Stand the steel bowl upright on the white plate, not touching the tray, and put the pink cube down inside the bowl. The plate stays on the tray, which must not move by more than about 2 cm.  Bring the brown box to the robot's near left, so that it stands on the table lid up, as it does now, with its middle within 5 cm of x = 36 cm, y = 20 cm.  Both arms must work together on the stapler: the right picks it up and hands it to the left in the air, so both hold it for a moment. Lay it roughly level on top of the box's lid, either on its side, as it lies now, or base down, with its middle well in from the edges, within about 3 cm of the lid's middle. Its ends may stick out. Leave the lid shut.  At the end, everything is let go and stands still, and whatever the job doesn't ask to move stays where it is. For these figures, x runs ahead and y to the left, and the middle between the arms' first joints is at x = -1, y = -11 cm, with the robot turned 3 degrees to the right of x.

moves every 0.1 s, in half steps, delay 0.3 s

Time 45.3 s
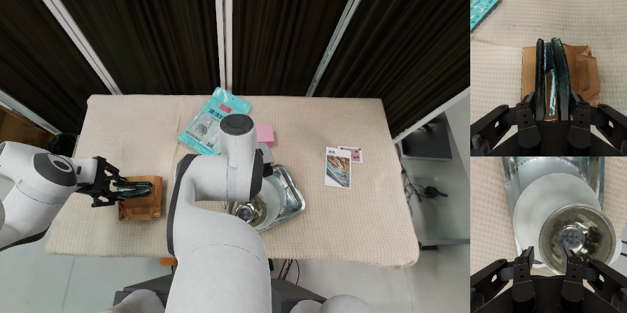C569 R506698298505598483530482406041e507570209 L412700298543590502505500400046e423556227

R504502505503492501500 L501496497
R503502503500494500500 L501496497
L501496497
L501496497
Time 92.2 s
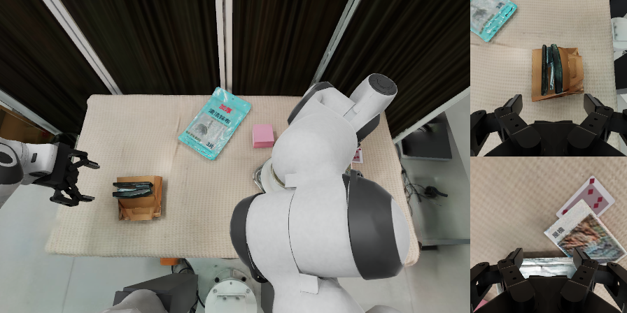C569 R586706342500600499561499421071e523587258 L402677297542590502505500400085e426554210

R506514510
R503508507
hold
R497498499
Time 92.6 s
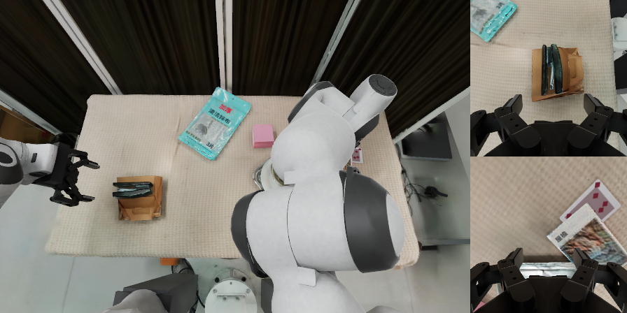C569 R587708344500600500563500422071e523589260 L402677297542590502505500400085e426554210

R497496497
R496494495
R496496495
R496496495
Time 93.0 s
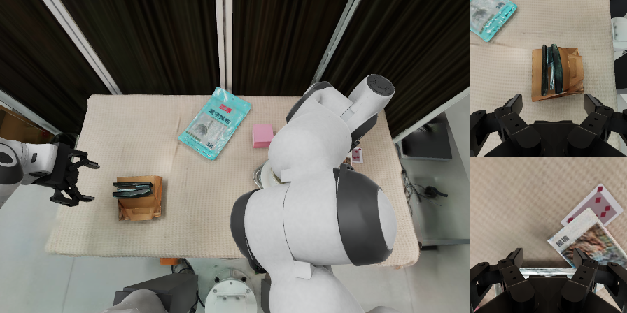C569 R588709345501600500564500423071e523591261 L402677297542590502505500400085e426554210

R496496495
R496496495
R496496495
R496496495
R496496495
R496496495
R499496496
R500498496
R500498496
R500500496
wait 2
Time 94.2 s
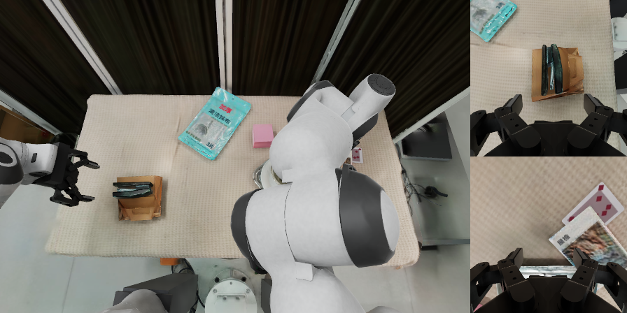C569 R587709345500600500563500423071e523590261 L402677297542590502505500400085e426554210

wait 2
R497512499
R496526495
R491544493
R488560492
R487560490
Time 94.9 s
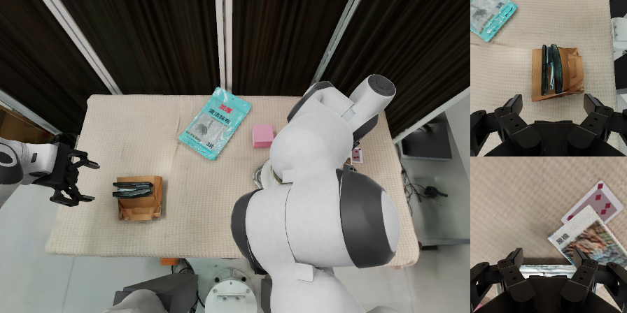C569 R587709344499600500563500423071e523590260 L402677297542590502505500400085e426554210

R490558491500498494500
R491544488502498493500
R489530487502498493500
R483520485503500492500
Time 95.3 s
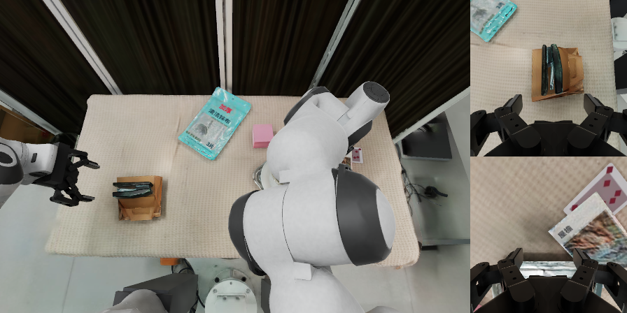C569 R583714342497600499563501423071e522591261 L402677297542590502505500400085e426554210

R479516480502502495500
R479512474502504495500
R479508469503508497500
R482504466503512497500
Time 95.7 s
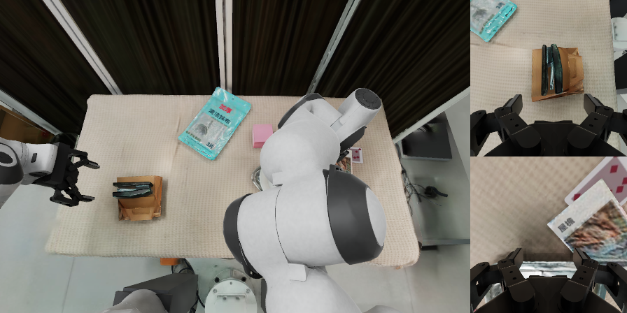C569 R581717339498600498564500423071e520592260 L402677297542590502505500400085e426554210

R483500464503516497500
R483500462503520497500
R482498464503520497500
R486498475503516497500
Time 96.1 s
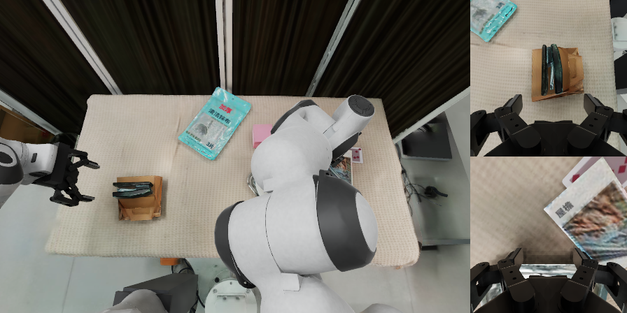C569 R577719335499600498563499422071e517591257 L402677297542590502505500400085e426554210

R487498479503514497500
R490498485504514499500
R490498487504514499500
R491498488503512497500
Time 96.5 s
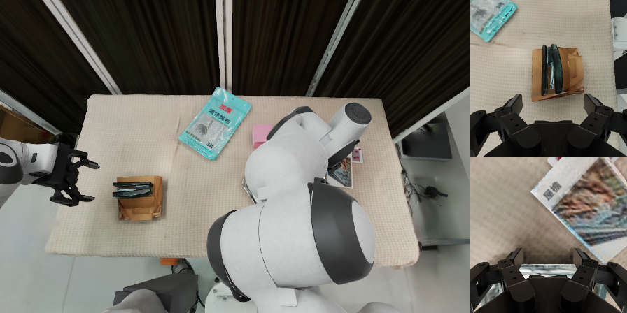C569 R575719329499600498558499418071e515589254 L402677297542590502505500400085e426554210

R490498491505510496500
R488498492505510496500
R488498492505510496500
R492498497503508497500
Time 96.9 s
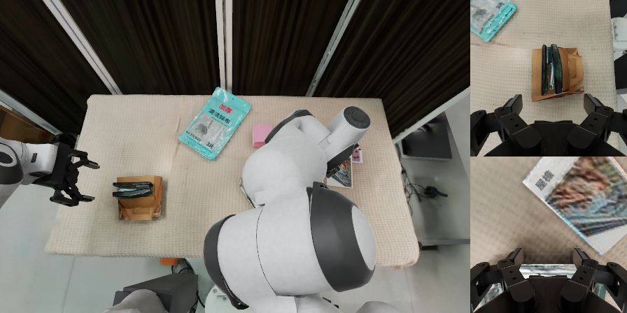C569 R573719326499600498555499416071e514588252 L402677297542590502505500400085e426554210

R496498500503508497500
R500498504503506497500
R500498506503506497500
R500498506504506499500
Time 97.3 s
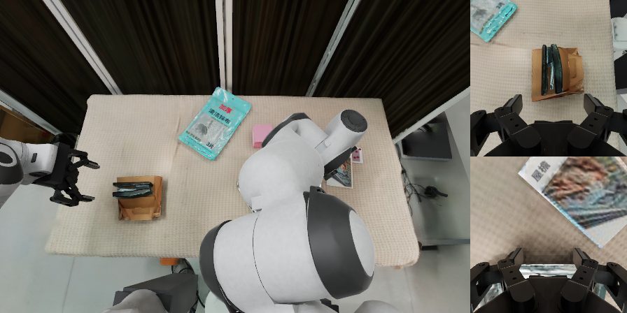C569 R572719324499600498554499416071e513587251 L402677297542590502505500400085e426554210

R500498506504506499500
R500498506504506499500
R500498506
hold
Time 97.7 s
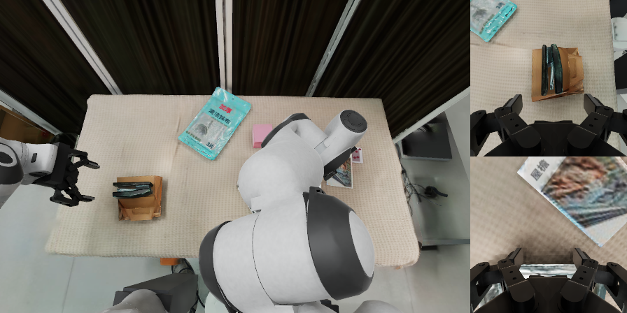C569 R572719324499600498553499415071e513587250 L402677297542590502505500400085e426554210

hold
hold
hold
hold
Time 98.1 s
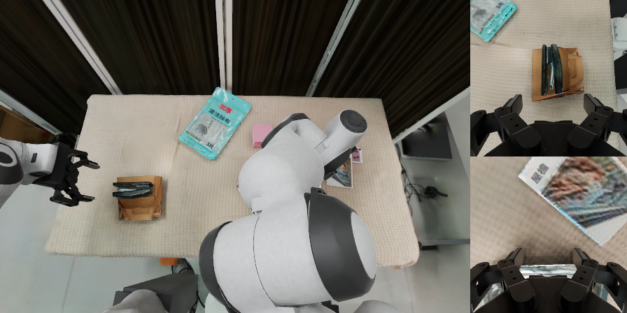C569 R572718325500600500551500414071e513586250 L402677297542590502505500400085e426554210

R503492501
R506482504
R509458505500506500500
R513436506499512498500
R507412502497522499500
R500398496496528501500
R484404491494536502500
R474414489494542502500
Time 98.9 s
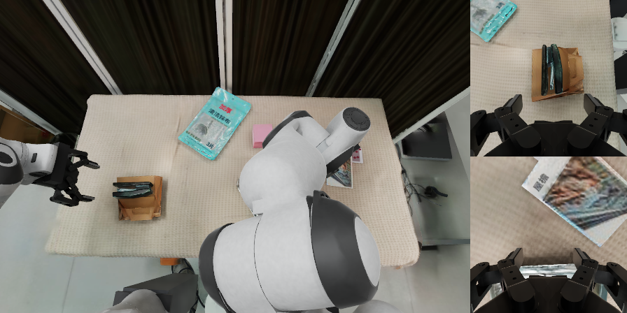C569 R573714327501600502547501412071e513585248 L402677297542590502505500400085e426554210

R456442487493546503500
R446464489492548501500
R440480489494550500500
R439488492493552498500
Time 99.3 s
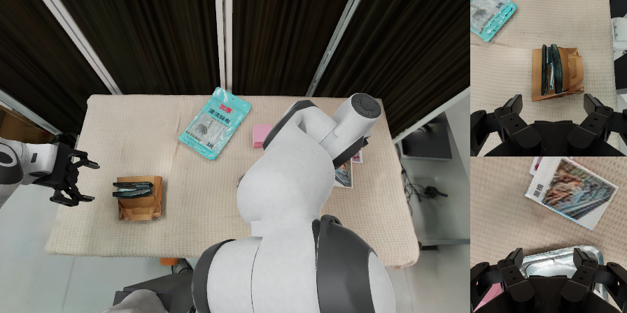C569 R571701328500600503529503404071e511580241 L402677297542590502505500400085e426554210

R440492496492554497500
R440492500494556496500
R441494504496556495500
R441492508496554495500
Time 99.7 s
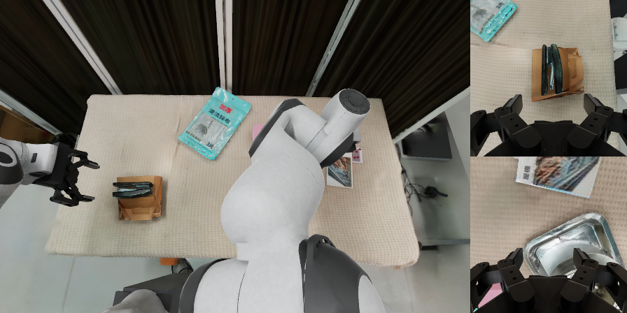C569 R560698327498600502503502400071e508579236 L402677297542590502505500400085e426554210

R442492510496554495500
R441490513496554495500
R439490515496556495500
R438490518497556493500
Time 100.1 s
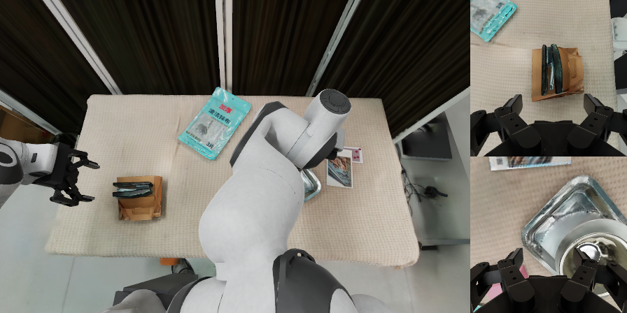C569 R550698326497600501475500403071e503581232 L402677297542590502505500400085e426554210

R436490519497554493500
R436490519497554493500
R436492517497554493500
R438492516498554494500
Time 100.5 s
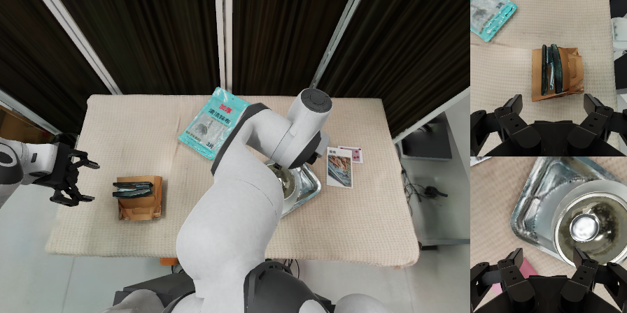C569 R539698326497600501448499415071e499584228 L402677297542590502505500400085e426554210

R444502516498548494500
R450510515498544494500
R467524515495532493500
R480532514495520493500
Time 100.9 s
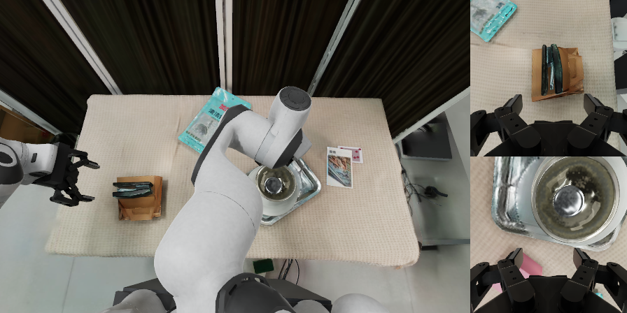C569 R528698327497600501426499432071e494587224 L402677297542590502505500400085e426554210

R488538513495512493500
R494532513496506495500
R500528515498504494500
R503524518
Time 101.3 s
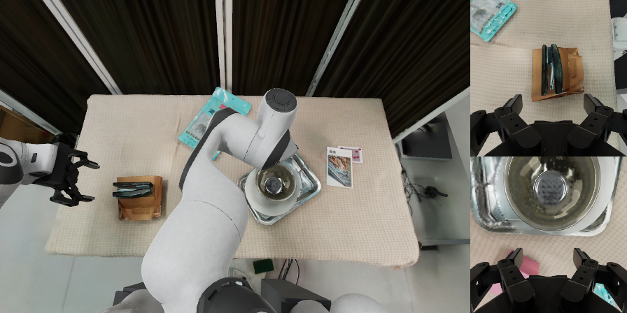C569 R522701327498600501416499446071e491591223 L402677297542590502505500400085e426554210

R503524518
R503524518
R504526520
R504522520
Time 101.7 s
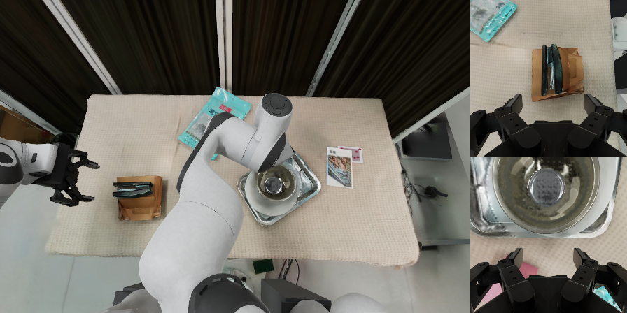C569 R522705326498600501415499448071e489594223 L402677297542590502505500400085e426554210

R504516522
R504510522
R504506522
R504506520
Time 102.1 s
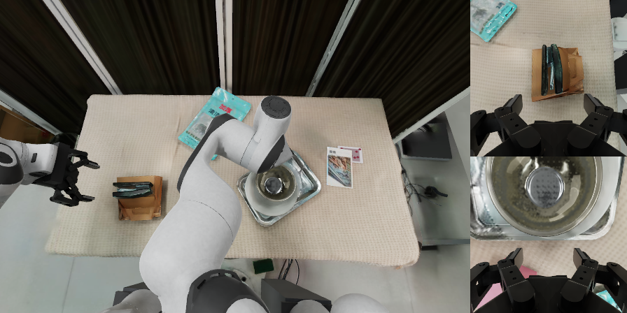C569 R521707326498600500414498449071e489595224 L402677297542590502505500400085e426554210

R504506520
R503506518
R503506512
R502504506
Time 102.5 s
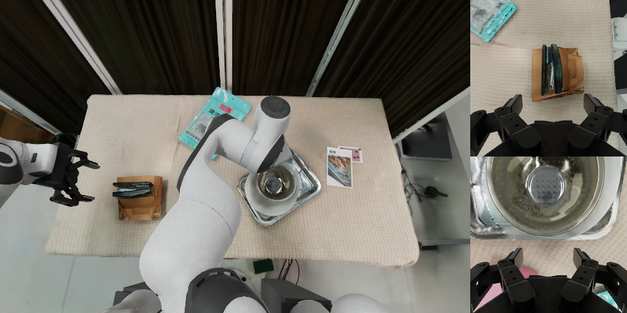C569 R522708327499600500414499449071e488596225 L402677297542590502505500400085e426554210

hold
R498500494
R496498495
R496496495
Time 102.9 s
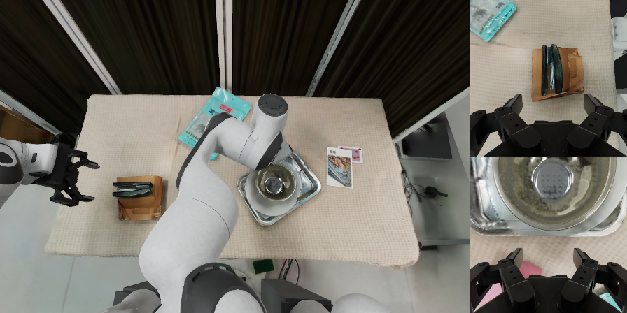C569 R522709329501600501415502448071e487599226 L402677297542590502505500400085e426554210

R497494497
R499494498
R499494498
R499494498
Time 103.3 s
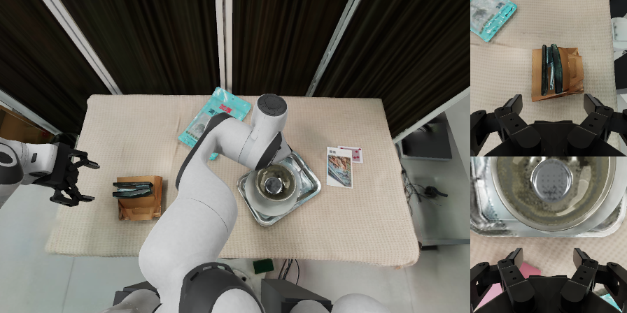C569 R522709329501600500415501448071e487599226 L402677297542590502505500400085e426554210

R499494498
R499496498
R499498498
R497498497
R497498497
R497498497
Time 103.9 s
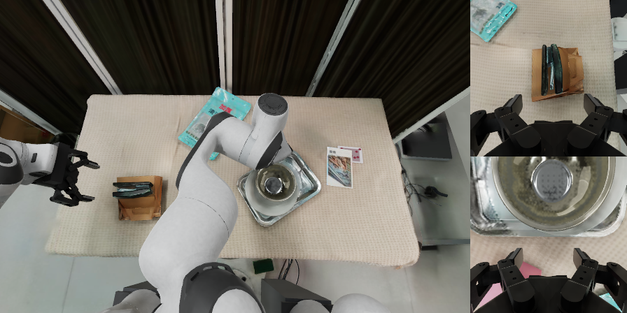C569 R522709329501600500415501448071e487599226 L402677297542590502505500400085e426554210

hold
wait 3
R503502497
R503502497
R503518497
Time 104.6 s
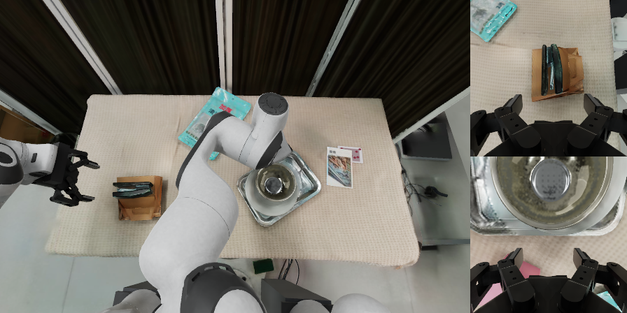C569 R522708329500600500415500448071e488599226 L402677297542590502505500400085e426554210

R503534497
R503554497500502500500
R506568500
R516562498
R527550498502502495500
R533534491504502494500
R533522487504502494500
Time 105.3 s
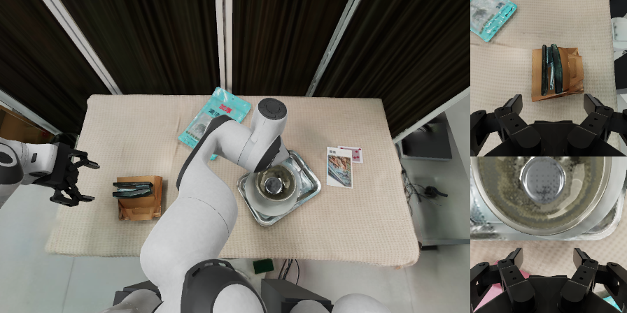C569 R520714327498600498415497448071e487599227 L402677297542590502505500400085e426554210

R530518488504502494500
R532518483504500494500
R531516479503500492500
R531516475503500492500
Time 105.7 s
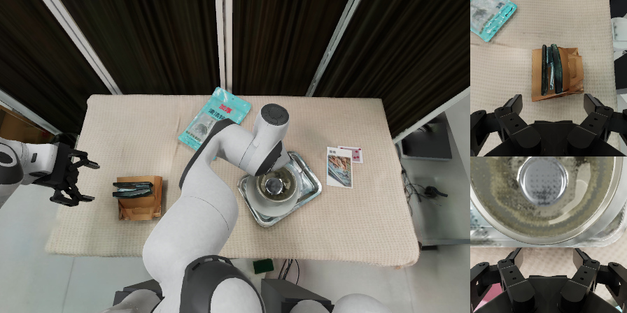C569 R522717325497600498414497448071e487601228 L402677297542590502505500400085e426554210

R527514476503500492500
R525512477502500495500
R525510477
R524508480
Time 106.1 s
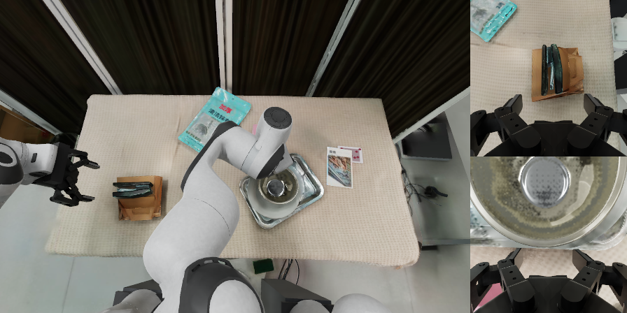C569 R524717324498600499414497448071e487601227 L402677297542590502505500400085e426554210

R521508483
R517506489
R514506492
R511506496
